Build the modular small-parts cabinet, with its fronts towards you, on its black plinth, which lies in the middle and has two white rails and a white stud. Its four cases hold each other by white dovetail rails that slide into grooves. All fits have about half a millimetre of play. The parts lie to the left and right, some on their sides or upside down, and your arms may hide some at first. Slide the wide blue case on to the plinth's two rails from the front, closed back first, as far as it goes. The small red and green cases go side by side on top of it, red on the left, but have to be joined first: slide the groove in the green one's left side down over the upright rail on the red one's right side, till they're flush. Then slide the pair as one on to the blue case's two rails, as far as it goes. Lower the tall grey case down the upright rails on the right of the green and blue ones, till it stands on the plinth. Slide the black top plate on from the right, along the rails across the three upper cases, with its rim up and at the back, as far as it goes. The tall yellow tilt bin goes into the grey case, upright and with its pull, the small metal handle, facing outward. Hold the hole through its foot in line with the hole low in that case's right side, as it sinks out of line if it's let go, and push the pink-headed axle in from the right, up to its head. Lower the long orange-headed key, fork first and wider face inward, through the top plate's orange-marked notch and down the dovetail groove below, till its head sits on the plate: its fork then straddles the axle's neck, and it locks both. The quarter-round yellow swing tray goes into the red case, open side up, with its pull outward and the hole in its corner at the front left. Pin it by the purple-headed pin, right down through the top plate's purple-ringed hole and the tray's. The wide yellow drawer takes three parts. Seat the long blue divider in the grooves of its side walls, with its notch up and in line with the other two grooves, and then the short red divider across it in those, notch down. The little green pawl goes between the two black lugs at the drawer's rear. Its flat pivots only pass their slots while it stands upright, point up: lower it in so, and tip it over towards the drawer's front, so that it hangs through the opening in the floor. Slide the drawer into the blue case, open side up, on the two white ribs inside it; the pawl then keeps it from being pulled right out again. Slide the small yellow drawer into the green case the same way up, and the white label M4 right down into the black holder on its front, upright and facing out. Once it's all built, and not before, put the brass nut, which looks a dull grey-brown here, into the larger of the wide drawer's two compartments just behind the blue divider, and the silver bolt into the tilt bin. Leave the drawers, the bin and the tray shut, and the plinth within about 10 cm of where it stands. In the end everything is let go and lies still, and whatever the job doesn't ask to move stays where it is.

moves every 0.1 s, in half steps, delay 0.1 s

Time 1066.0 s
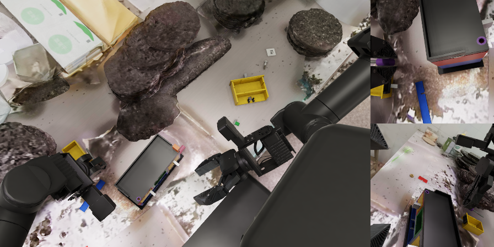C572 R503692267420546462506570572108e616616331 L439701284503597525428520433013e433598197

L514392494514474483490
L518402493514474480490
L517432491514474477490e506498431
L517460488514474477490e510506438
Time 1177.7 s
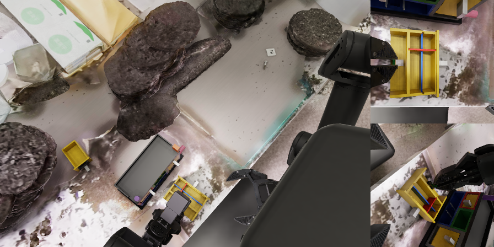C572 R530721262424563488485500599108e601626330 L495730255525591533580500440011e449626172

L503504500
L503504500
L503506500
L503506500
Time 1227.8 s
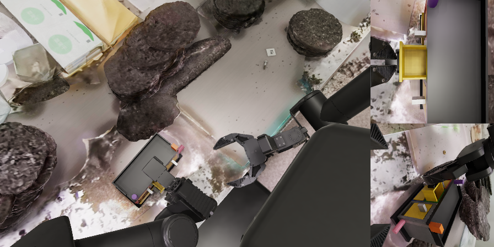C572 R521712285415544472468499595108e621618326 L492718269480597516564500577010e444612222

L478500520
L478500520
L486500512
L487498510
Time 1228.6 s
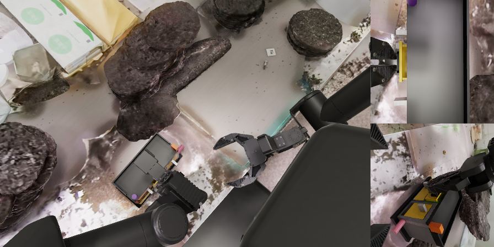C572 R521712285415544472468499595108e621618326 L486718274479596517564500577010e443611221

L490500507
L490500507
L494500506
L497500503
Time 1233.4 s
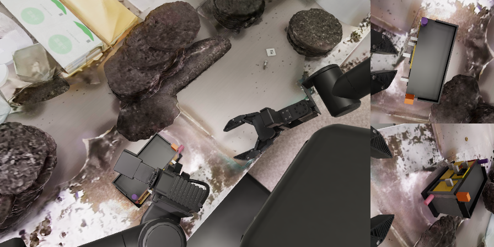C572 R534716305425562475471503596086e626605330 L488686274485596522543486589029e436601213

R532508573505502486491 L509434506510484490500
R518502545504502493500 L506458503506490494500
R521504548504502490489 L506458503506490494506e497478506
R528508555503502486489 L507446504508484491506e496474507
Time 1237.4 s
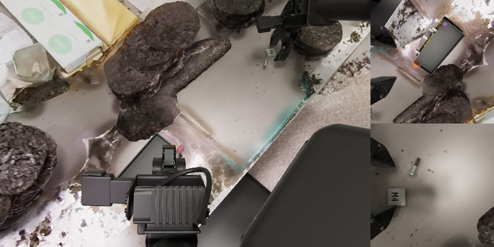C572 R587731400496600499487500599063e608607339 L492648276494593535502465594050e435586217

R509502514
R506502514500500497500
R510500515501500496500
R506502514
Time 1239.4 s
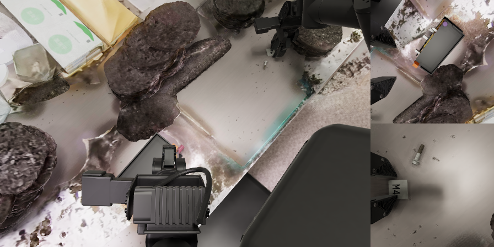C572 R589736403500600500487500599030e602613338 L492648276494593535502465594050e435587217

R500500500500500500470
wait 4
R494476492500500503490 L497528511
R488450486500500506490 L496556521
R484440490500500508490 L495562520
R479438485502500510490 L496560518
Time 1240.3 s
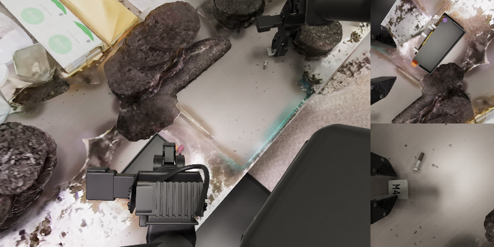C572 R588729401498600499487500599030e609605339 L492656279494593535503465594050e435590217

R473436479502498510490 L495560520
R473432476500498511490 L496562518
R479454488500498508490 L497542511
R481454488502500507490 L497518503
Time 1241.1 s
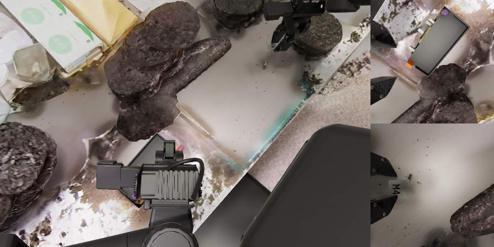C572 R580708392485599500485498599030e626588334 L491666283494593535503465594050e437598216

R476442479502500510490
R474430481502498513490
R484454488500498508490
R481456485500500508490
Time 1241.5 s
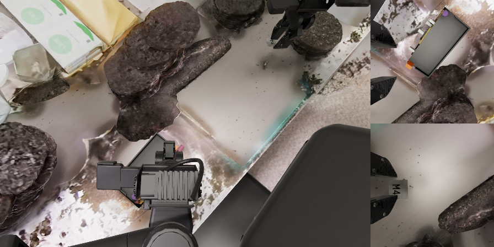C572 R577697388479598500485497599030e632582331 L491667283494593535503465594050e437599216

R474446475500500511490
R471434475502498513490
R481456485503498508490
R477464478502498510490
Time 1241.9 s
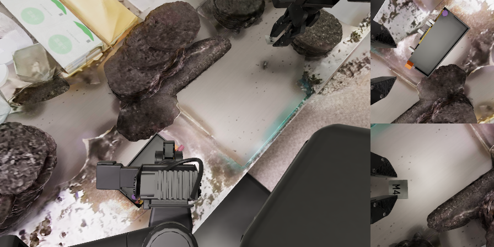C572 R572687383473596500484496599030e636577327 L491667283494593535503465594050e437599216

R467460462502498516490
R460452458502498518490
R476468474500500511490
R470480471502498513490e517500480
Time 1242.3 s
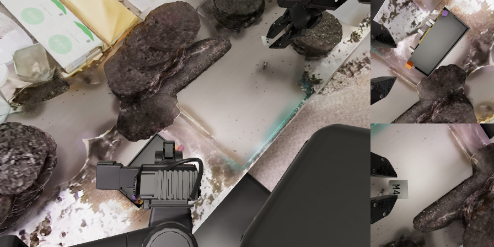C572 R566680376464593499483494598030e641574322 L491667283494593535503465594050e437599216

R457482455503498520490e521500476
R451482444502498521490
R471490464502498513490
R470496462500498514490
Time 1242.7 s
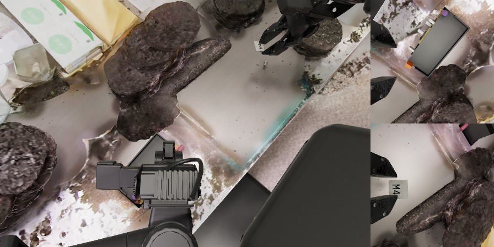C572 R558677368453588500483490598030e644573319 L491667283494593535503465594050e437599216

R460498453500498520490
R455502440499498521490
R474502458499498513490
R474504458499498513490
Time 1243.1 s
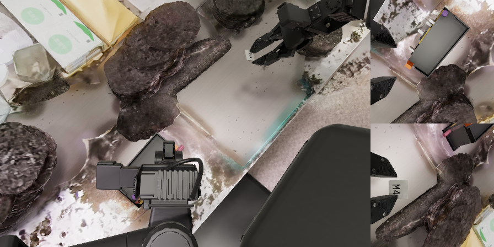C572 R550676359442581500482487598030e645573317 L491667283494593535503465594050e437599216

R461502451502498518490
R455504437499498521490
R472504457499498513490
R472506457499498513490
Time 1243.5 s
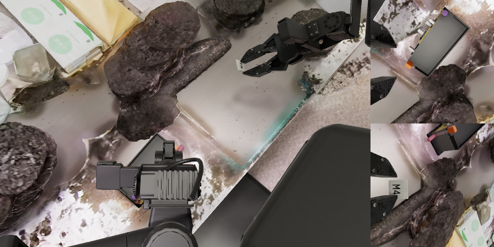C572 R542676350432573500483484597030e645574317 L491667283494593535503465594050e437599216

R460500450502498518490 Le501510499
R454504433499498521490 Le501510499
R471504455499498513490
R472506454499498513490
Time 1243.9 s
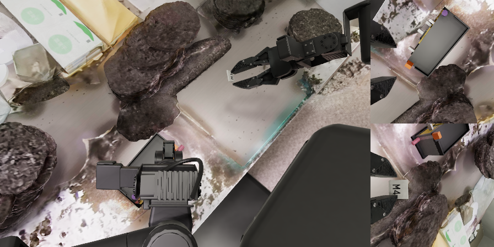C572 R534676341423564500484481597030e643577319 L491666283494593535503465594050e437600215

R461500451502498518490
R455506434499496521490
R472506457499498513490
R475508457497500511490
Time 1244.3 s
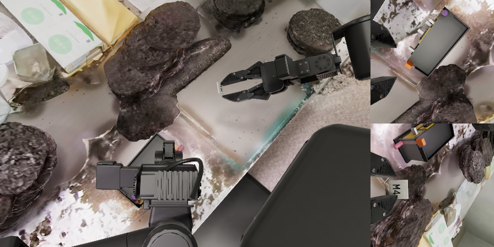C572 R526676332416554500485477596030e639581324 L491666283494593535503465594050e437600215

R462502453502500518490
R455504434500496520490
R474508458499498513490
R474506458499498513490
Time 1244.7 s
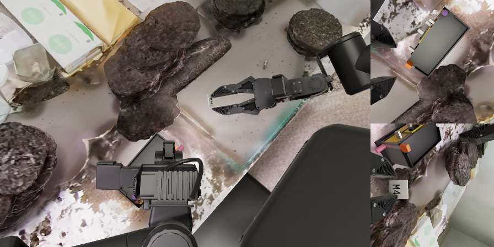C572 R518675323409542500488474596030e633587329 L491666283494593535503465594050e437600215

R464506454502500516490
R455506437500498520490
R472506457499498513490
R475510457499498513490
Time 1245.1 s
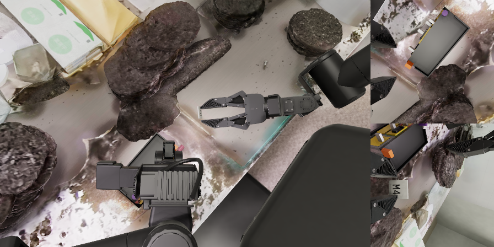C572 R511675314405531500491472595030e624596334 L491666283494593535503465594050e437600215

R464506454502500518490
R455508437500496520490e421560521
R471508458500498511490e445536514
R470506459502498513490
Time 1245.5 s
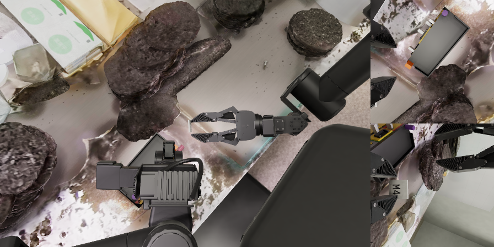C572 R503675305402519500494470595030e612606337 L491666283494593535503465594050e437600215

R461506454503500517490
R457506441502498518490
R470504459500498514490
R477508469500498511490
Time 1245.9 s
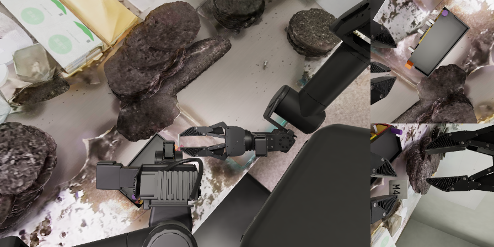C572 R496676296400507500498467594030e602615337 L491666283494593535503465594050e437600215

R477506472502500510490
R477504472502500510490
R481502479500500508490
R486504483500500506490
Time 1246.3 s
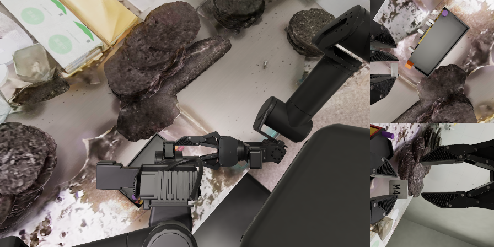C572 R492677291400500500500466594030e596621335 L491666283494593535503465594050e437600215

R488502486500500506490
R491502489
R490502490501502504490
R490502490501502504490
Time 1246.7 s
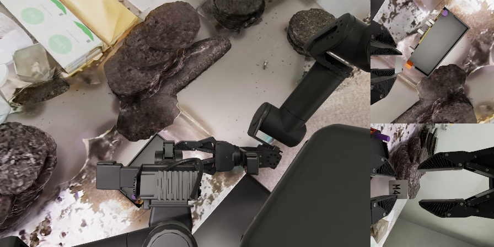C572 R490677288400496500501466594030e593624333 L491666283494593535503465594050e437600215

R491502489500500506490
R494502494
hold
hold
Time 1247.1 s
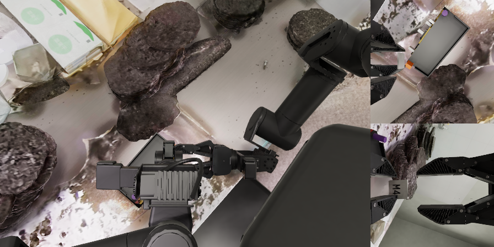C572 R488677287400494500502465594030e591626332 L491666283494593535503465594050e437600215

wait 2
L501510501
L501520504
L501522504500500497500
L501518501
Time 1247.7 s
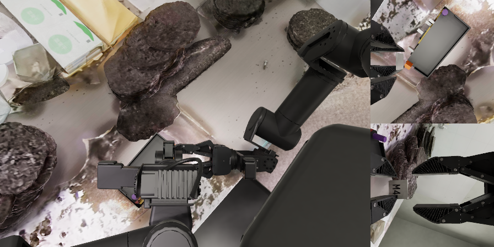C572 R488677287400494500502465594030e591626332 L491669284495594535503465594050e437601215

L499516504
L500514506
L500514506
L501514504
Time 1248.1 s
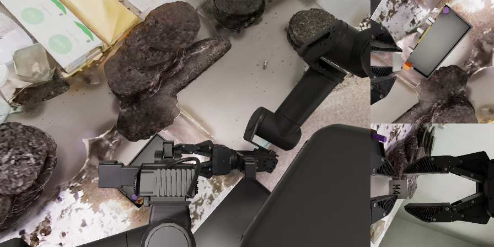C572 R488677287400494500502465594030e591626332 L491672285495593535502465594050e437604214

L501510501500502500460
L503504500500502500460
L500502500500500500460
L500502500500500500471
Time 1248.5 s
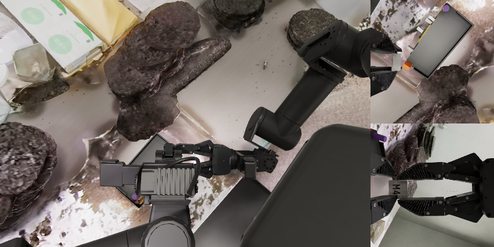C572 R488677287400494500502465594030e591626332 L491673285495593535502465594030e437604214

L500502500500500500471
L500502500500500500471
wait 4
R500498500500500500516
R500498500500500500516
R501498499500500500514
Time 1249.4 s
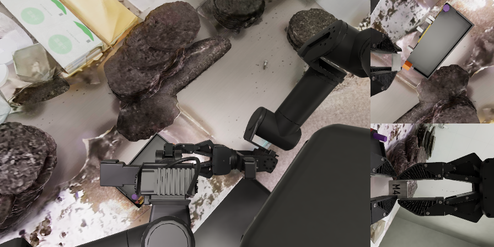C572 R488677287400494500502466594040e591626332 L491673285495593535502465594030e438604214

R500500500501500499506
hold
hold
R500502503
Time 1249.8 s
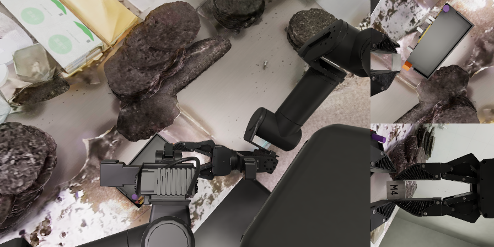C572 R488677286400494500502466594045e591626332 L491674285495593535502465594030e438604214

R500502503
R509502503
R514502503
R518504501
R518504498
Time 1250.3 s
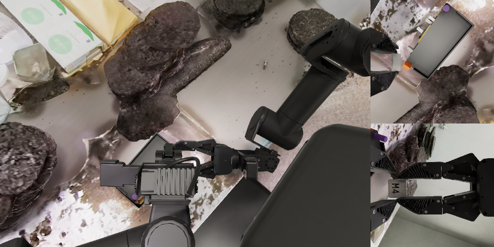C572 R490677287400494500502465594045e592626332 L491674285495593535502465594030e438604214

R520504497
R518504498
R520504500
R517504500
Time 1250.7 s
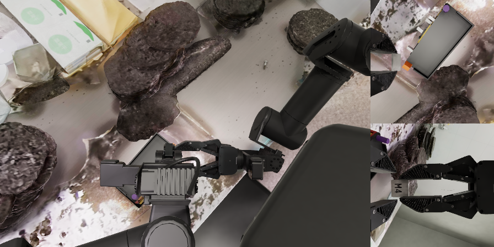C572 R493677287400494500502465594045e594625332 L491674285495593535502465594030e438604214

R510504498
R504502499
hold
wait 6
R514512500510498490511 L497516492493512502490
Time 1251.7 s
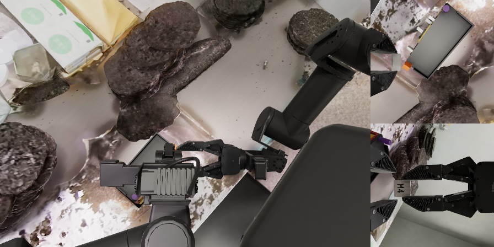C572 R494677287400494500502465594045e596624333 L491674285495593535502465594030e437604213

R528526500521496478511 L494532483486524503490
R534530502525496474519 L486538483485528504490
R533526504524498476514 L486540483485528504490
R531524502524498476519 L486540480483528503490
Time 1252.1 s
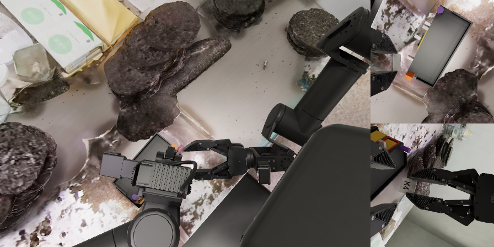C572 R501684286401512498493451587063e601618335 L491681281500597525523476594030e435602209

R531526502525496474514 L487540482483528503490
R531526502524496476519 L486540483485528504490
R533526504524496476514 L487542482485528504490
R533526501525496474519 L490542482485528504490e502500507
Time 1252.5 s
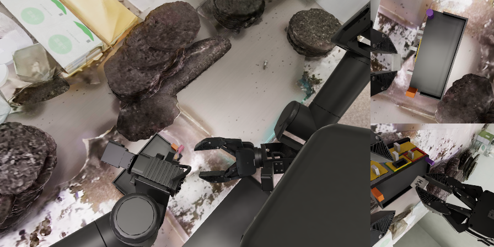C572 R508690287405531499479439576084e606613337 L489689277502599513543487589030e435599209

R533524501525496474514 L490540482485528504490e503504511
R527520498521496478519 L488542486486524503490
R521516501517498483514 L486538492487520502490
R516514501513498487509 L486530495490516502490
